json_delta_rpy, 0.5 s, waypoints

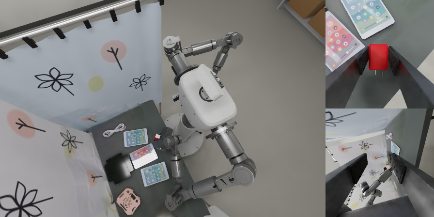R 58 -193 212, 99 8 -14, -15 18 -97, 45. L 309 6 72, 35 -35 -87, -73 -69 -2, 36. Camera 346 200 1302, -14 -31 -94, -90 43 0

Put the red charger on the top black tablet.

{"right": {"position": {"x": -0.1, "y": -0.1, "z": -0.1}, "rotation": {"roll": -0.1, "pitch": 0.0, "yaw": 0.0}}, "left": {"position": {"x": 189.2, "y": 35.5, "z": 0.9}, "rotation": {"roll": 4.3, "pitch": -5.3, "yaw": 27.8}, "grip": 0.31}}
